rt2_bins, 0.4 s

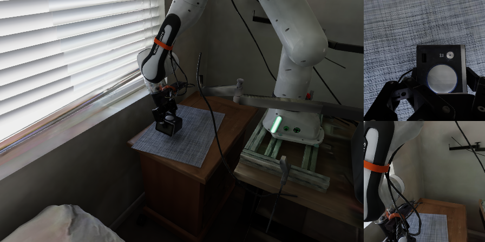R 452 126 70, -38 4 -92, 5 100 3, 76. Camera -48 865 685, 42 -71 -56, -86 -51 0

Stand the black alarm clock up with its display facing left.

0 128 128 120 128 128 128 146
